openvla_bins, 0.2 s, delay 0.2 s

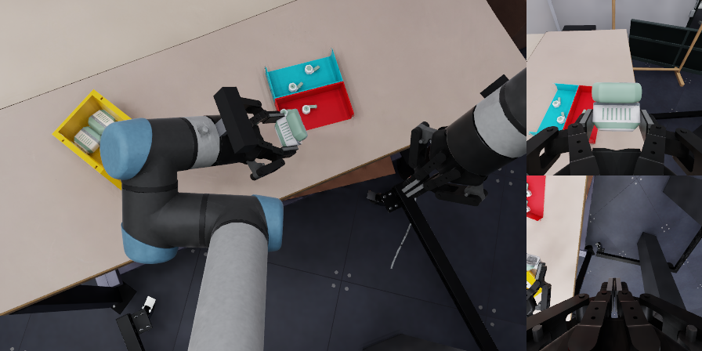R 211 13 700, -36 43 83, 62 78 -13, 1. L 31 -68 842, 74 -12 66, 35 91 -23, 51. Camera 980, 0 -23 -97

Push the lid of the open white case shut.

97 104 146 104 98 151 1 128 128 128 128 128 128 101
